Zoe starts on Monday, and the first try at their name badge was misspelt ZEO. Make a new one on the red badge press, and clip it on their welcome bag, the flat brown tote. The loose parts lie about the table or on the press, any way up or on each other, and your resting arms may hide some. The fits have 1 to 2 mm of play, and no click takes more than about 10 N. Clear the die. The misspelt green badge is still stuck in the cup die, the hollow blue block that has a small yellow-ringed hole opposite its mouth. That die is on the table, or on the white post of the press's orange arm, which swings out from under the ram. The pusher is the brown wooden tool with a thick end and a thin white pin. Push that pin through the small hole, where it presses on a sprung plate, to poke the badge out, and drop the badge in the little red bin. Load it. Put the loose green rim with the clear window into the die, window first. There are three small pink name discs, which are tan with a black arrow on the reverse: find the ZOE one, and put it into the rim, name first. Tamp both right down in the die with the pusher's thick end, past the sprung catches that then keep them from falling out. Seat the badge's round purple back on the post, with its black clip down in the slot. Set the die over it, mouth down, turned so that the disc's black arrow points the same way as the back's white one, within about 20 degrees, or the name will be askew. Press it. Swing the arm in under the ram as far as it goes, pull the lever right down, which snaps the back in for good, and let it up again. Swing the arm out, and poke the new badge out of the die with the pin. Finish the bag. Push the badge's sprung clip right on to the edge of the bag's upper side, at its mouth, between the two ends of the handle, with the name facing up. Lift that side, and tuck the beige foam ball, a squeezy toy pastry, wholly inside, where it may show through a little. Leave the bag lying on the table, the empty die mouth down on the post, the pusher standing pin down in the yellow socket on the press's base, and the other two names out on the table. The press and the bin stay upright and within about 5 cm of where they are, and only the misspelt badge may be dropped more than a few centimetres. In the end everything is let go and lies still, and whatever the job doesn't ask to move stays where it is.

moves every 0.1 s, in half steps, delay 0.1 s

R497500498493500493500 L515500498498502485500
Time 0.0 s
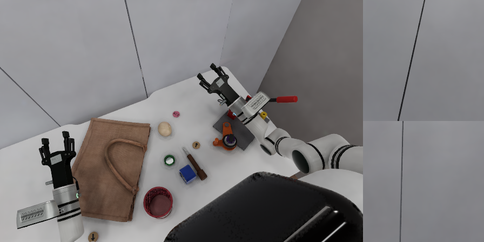C559 R520631378434470569573499569060e578614288 L408634316471470591595477522060e444610223

R493500496484500488500 L530500493495506471500
R494492487468504476500e579540346 L545490481493510446500e387432454
R500486488475506480500e562520392 L522486480494504461500
R500480486467508473500e597496424 L538492481492508453500
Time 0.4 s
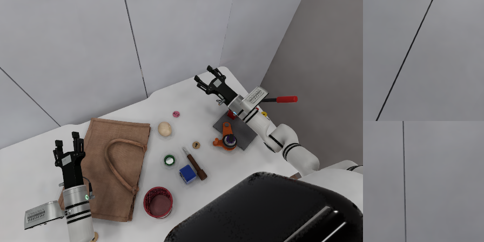C559 R516633377431492572572504570060e591616276 L419634314469485594583447518060e428600217

R505490473455510467500 L565498479489512427500
R516498467452512463500 L585498477486516416500
R523500474472510473500e619420574 L541498483491508454500
R532516459466512472500e587406591 L541498483491508454500
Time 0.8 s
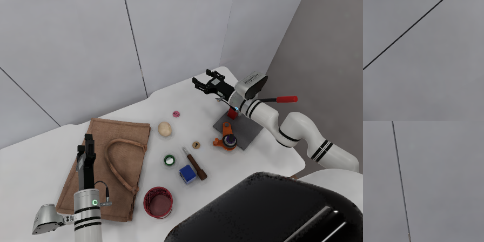C559 R518635371438526574578511562060e610606280 L433633311476505597551416517060e420591212

R540528447454518472500 L572500479486512428500
R540528435449520473500 L589496478486516416500
R541530434449522473500 L583496476485514418500
R539530430449520476500 L586496475484516420500
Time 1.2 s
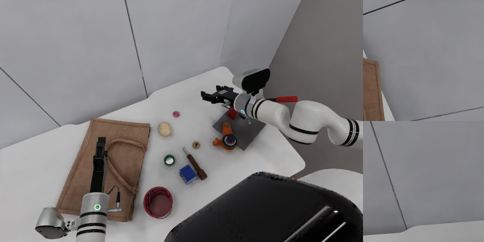C559 R526643359456561566588516545060e615593295 L449633307493522597503403523060e416584209

R536530431448520477500 L589496478485516418500
R538532434448522477495 L588496479487516419500
R537530436449522476495 L591494479488516420500
R542534436448524475495 L590494476487518422500
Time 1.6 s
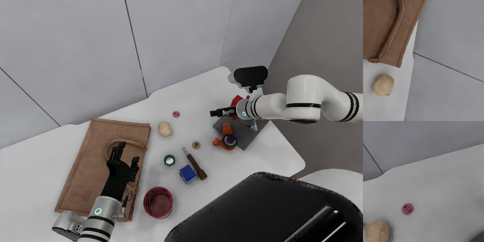C559 R535651343477589540596514523056e606587308 L468632303521528594447423534060e413578206

R540534435446524476500 L590496476486518421500
R539538433446524476500 L590496476487518422500
R539540433446526476500 L596494475490518421500
R521522462468516487500 L561494486497512456500
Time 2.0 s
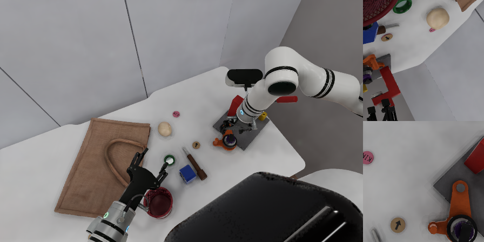C559 R545660327499600502600501501054e597584314 L488631297547516587417473549060e414580207

R503504492490504496500 L523492498503506492500
L501496503
hold
hold
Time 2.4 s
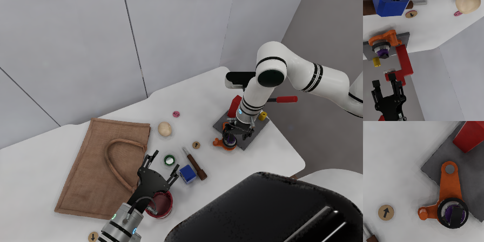C559 R545660327500600500600500500054e595585315 L490631297548514586417474550060e415582209

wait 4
R501512506500504500500
R502522513500508500500
R505546526500516500500
R506564536500524500500
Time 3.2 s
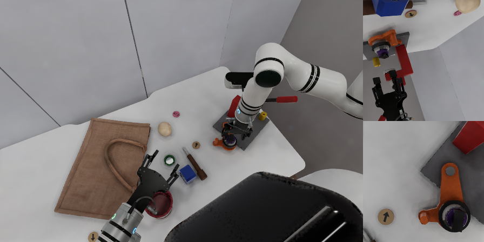C559 R544664330500600500600500494054e594587314 L490631297548514586417474550060e415582209

R507570530500522500500
R505568522500516500500
R504552509498508499500
R503536499
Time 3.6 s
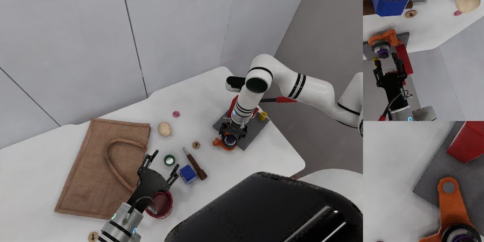C559 R545677335500600500599500483054e593591312 L490631297548514586417474550060e415582209

R501518498500500500471
R501508498500500500471
R502504501500502500481
R497502501501500503494
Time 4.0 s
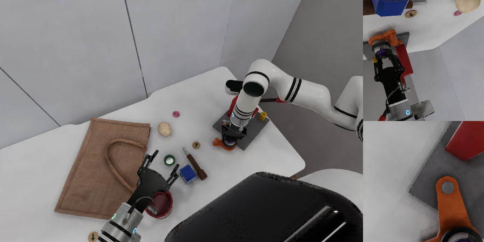C559 R546679335501600500598499483031e592592311 L490631297548514586417474550060e415582209

R497502501502500501494
R497502501500500500494
R497502501500500500504
hold
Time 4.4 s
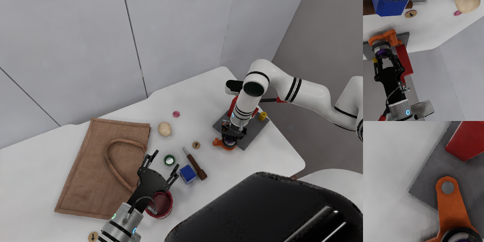C559 R546679335501600500598499483031e592592311 L490631297548514586417474550060e415582209

hold
hold
R497490501 L517500506495508497500
R497476501 L534498514490518494500
R497450501501498503500 L566494529480538490492
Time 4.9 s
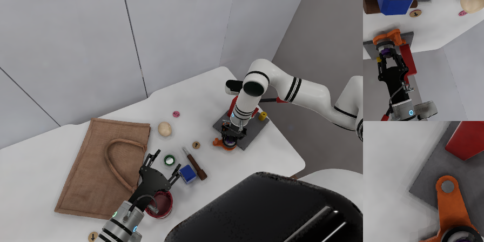C559 R545676334500600499598500483031e592590312 L495631299557518580421483559059e415577218

R496432502502496501500 L589496539474552489492
R471428487503474507500 L559490530489536498495
R445430468503452514500 L524490510502514504500
R431432455504442517500 L504502498
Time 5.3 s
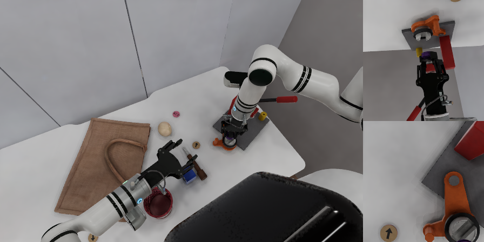C559 R539664330495600499600505501031e592586315 L504629304572521566434491574053e415570231

R430434454504440517500
R426434452504438517500
R428434453504438517500
R426432452504438517500
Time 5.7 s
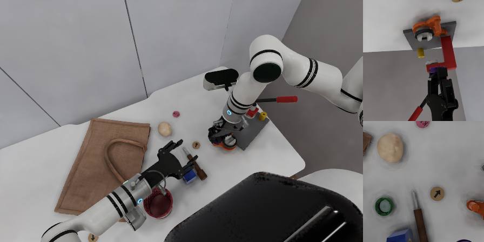C559 R522649319483598495585518550031e587582318 L504630303572522566434491574053e416570231

R426434452504440517500
R455460474503466511500
R485488493501492503500
hold
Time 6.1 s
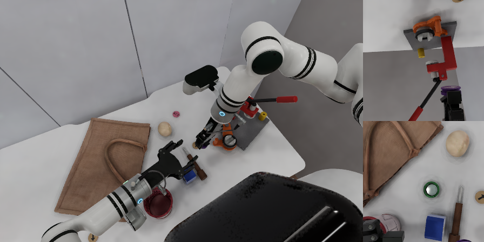C559 R515642314478597492572522566031e583579320 L504630303572522566434491574053e416570231

hold
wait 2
L506510506
L512522515
L524542526
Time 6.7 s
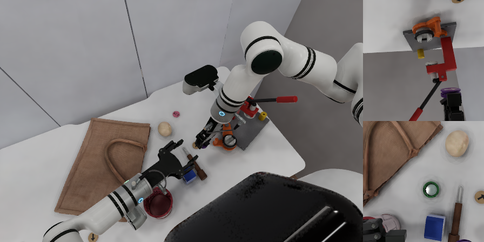C559 R515642314478597492572522566031e583578320 L505633306571522566434491574053e418574234

L534556535
L545544537
L549528535
L539514529
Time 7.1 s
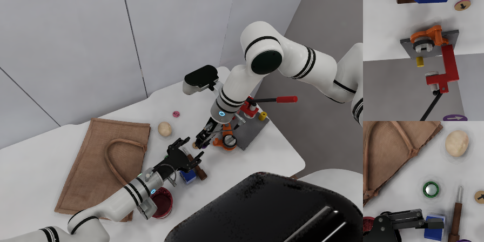C559 R515642314478597492572521566031e583578320 L511641313571522566434491574053e423581239

L530508521
L514502511500500500471
L505500503500500500471
L500502500500500500482
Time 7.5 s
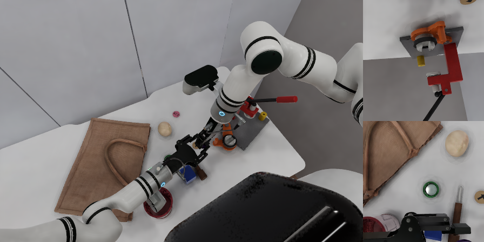C559 R514642314478597493572521566031e583578320 L516642315572522566434491575032e427583241

R504500498 L496500502500498500493
R504500498 L496500502500498500493
L495500504500498500493
L495500504
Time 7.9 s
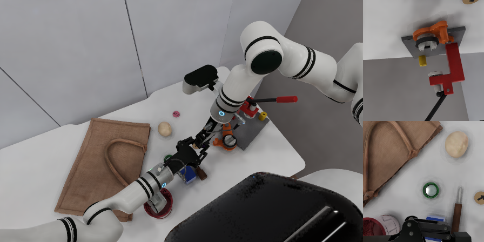C559 R515642314478597492572521566031e583578320 L516642315572522566434491575031e427584241

L495500504
L495500504
L496500502
L496500502
L496502502
L496502502
L496500502
R501502498500500500514 L496502502
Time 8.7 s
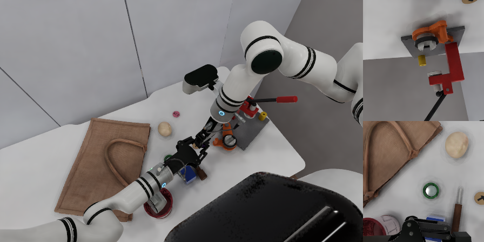C559 R515642314478597492572521566031e583578320 L516642315572521566434491575031e427584241

R501502498500500500514 L496502502
R500500500500500500510
L504498498
L504498498
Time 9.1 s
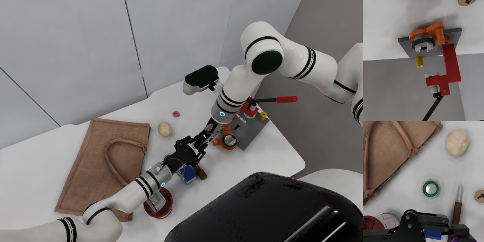C559 R515642314478597492572521566044e583579320 L515643316571522567433491574031e427584241

L504498498
L504498498
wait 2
R501488503
R505478503
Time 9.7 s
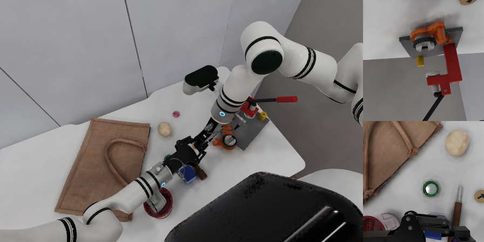C559 R515641314478597492572522566044e583577321 L515642315571521567434491574031e427583241

R511454505 L503498499507504507490
R517434506 L503496499517508515490
R533434504483500497500 L503492499531514526490
R550442498465500492500 L503488499543518536504
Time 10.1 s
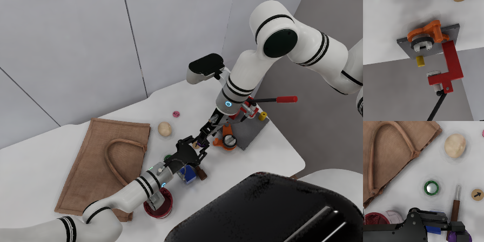C559 R520629313480596482571527565044e584571322 L516641315574521564443468576031e427582242

R562450498452506489500 L504486498547520541500
R565452493447506491500 L504486498546520540490
R540472496468506494500 L504486498546520540490
R511490502490506496500e510474504 L504486498547520541504
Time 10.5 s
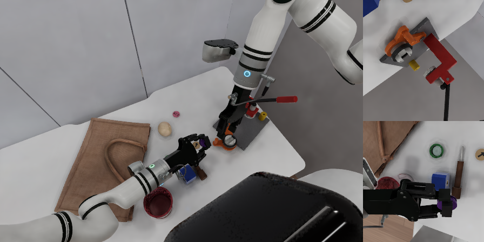C559 R530622313484589458575539554044e585567323 L517638314576521561466433566031e426580243

Re510474504 L506486499547520538500
R501498506 L504488498546522540490
L504492498547522541490
L504494498547520541504
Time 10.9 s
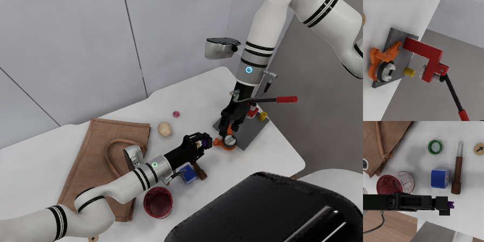C559 R530621313484589458575539554044e587564323 L518636314579524557499408539031e425577243

L507498497546520540500
Re507484500 L504500498546520540490
Re509480501 L504504498546520540490
R500498504 L505506496546520540504
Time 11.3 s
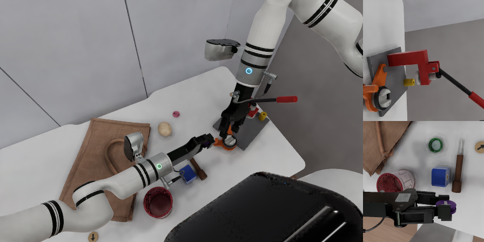C559 R530621312484589457575539553044e587563323 L520635313579529553536407497031e424575243

L505510496546520540500
L502512497546520540490
L502514497546520540490
L505514496544520539504
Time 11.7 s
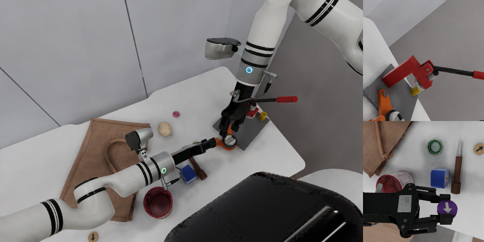C559 R530621312484589457575539554044e587562323 L520637313578533552556426464031e424576242

L505516496544520539500
L506514494547520538490
Re504486500 L506514494547520538490
Re504484500 L506516494544518539504
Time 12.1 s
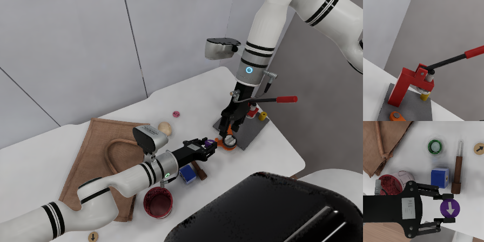C559 R530621312484589457575539554044e588561323 L521639312575538554565469431031e423580239

L505512496524510522500
L503508495502502504490
L498504499
L500502500500500500504
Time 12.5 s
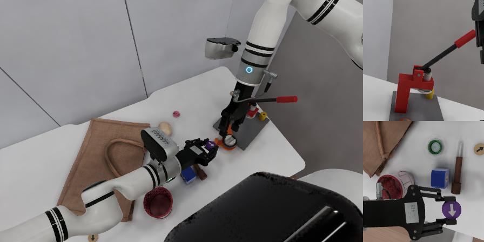C559 R530621312484589458575539554044e588560323 L522640312575539554564477427031e424582238

hold
L498502499500500500490
hold
L500502500500500500504
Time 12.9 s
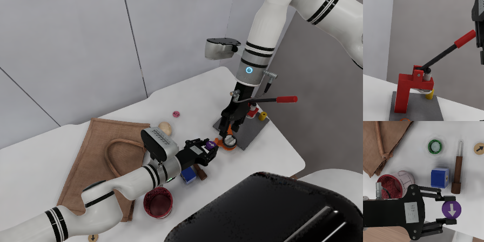C559 R530621312484589457575539554044e588560323 L522640312575539554564477427031e424582238

hold
L500500500500500500490
hold
L500500500500500500504
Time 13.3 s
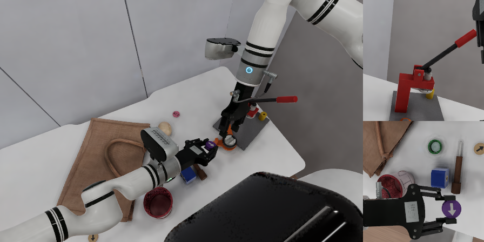C559 R530621312484589457575539554044e588560323 L522641312575539554565477427031e424582238

R493512500500498500505
R486524500502498501505 L500500500500500500490
R473548502501496503505
R464566501501494503500 L500500500500500500504
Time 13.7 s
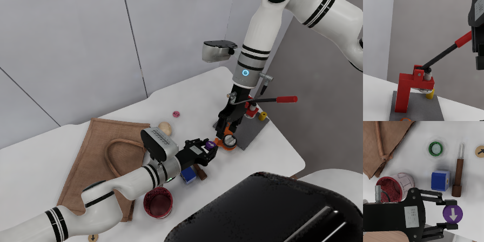C559 R526628313484590458573539556050e585563323 L522641312575539554565477427031e424582238

R465572495499496502500
R469566490 L500500500500500500490
R482550487
R492534483 L500500500500500500504
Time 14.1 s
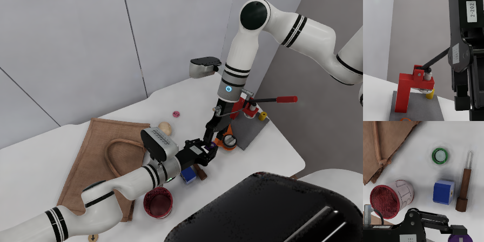C559 R521639312484589458571540557050e582568323 L522641312575539554565477427031e424582238

R499516490500500500474
R500506496500498500474 L500500500500500500490
R500504500500500500483
R500502500500500500494 L500500500500500500504
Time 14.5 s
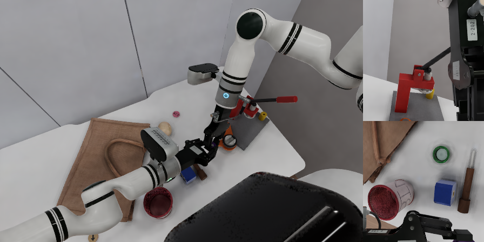C559 R521640311484589458571540558031e581570322 L522641312575539554565477427031e424582238

R500502500500500500494
R500502500500500500494 L500500500500500500490
R500502500500500500504
L500498500500500500504
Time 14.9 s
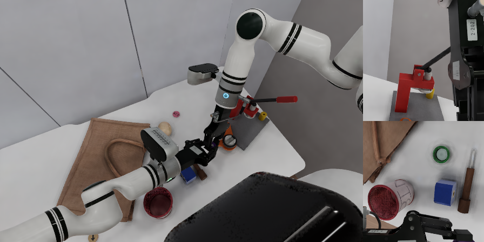C559 R521641311484589458571540558031e581571322 L522641312575539554565477427031e424582238

hold
L500498500500500500490
L500498500500500500514
L500498500500500500514
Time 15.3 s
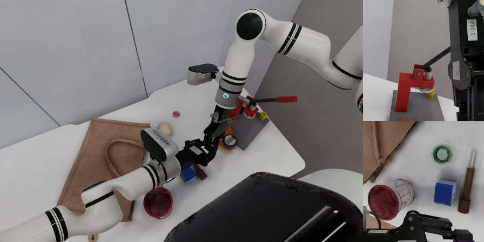C559 R521641311484589458571540558031e581571322 L522641312575539554565477427033e423582238

L500498500500500500510
hold
hold
hold
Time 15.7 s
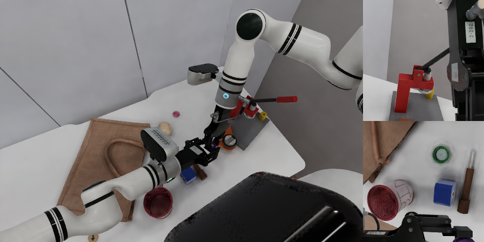C559 R521641311484589458571540558031e581570322 L522640312575539554565477427043e422580237

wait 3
R502488504 L486494489
R504478509 L470486479
R513480525503488502500 L439486465496504514500
R520488532508476503500 L418488454493508526500
R533514537514462504500 L407506461491514541500
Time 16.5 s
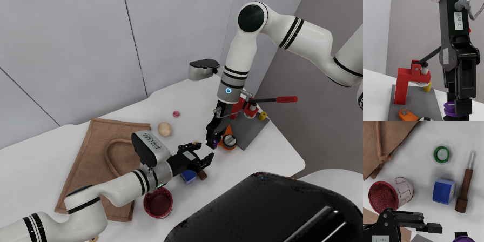C559 R523638314486590458565540565031e581569323 L512638304573547549563480425043e419569237

R543536541520446505500 L407526464490516550500
R548546539520444505500 L430550480494516543507
R547546538519442507500 L450580486496514533507
R547548538520442505500 L461600483495512527509
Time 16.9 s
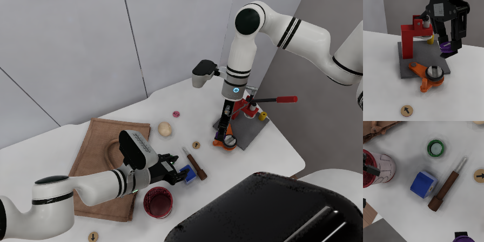C559 R533646323496595468528531591031e581569323 L496650298559571539560493420049e421551243

R547546538520444505500 L470604477492510524506
R547546538519444507500 L469606478492510524508
R550546541522442506500 L470608477492512524505
R548546539522442506500 L486564484496508514500
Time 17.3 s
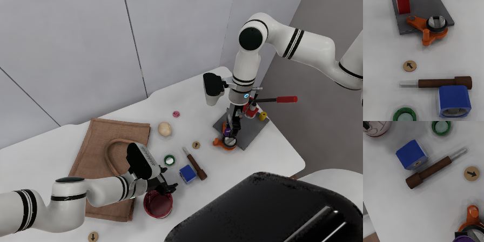C559 R543657332502599485479515597031e588571321 L488673293547583531555500416058e425557249

R548546539519442507500 L503518492
R548546539519442507500
R551546539522444506500
R531526522512470503500
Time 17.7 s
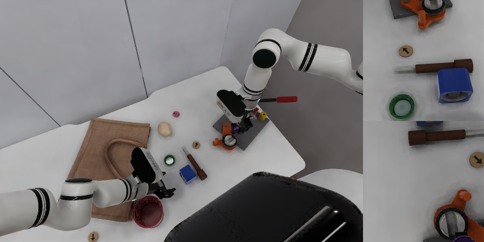C559 R552666340500600499442501581031e596573319 L488674293547583530554500416058e427559251

R514508504502494501500
hold
hold
hold
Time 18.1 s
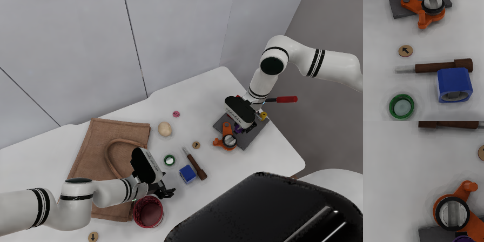C559 R553666340500600500441500580031e599574318 L488674293547583530554500416058e427561251

hold
R491504495 L511504505502500497500
R484512488 L523508512504500493500
R470524477 L542516524508500486500
R463528472 L550518529511500483500
R468522476 L540516515507498485500
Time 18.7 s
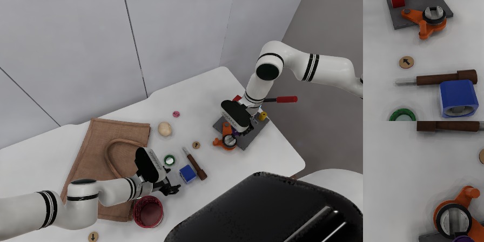C559 R549670337500600500442500581031e597576318 L495676298553577535554501416058e427567250

R482522487 L530520512503498492500
R491524495 L525524513
R497518498 L523516509499500497500
R499510497 L519512507
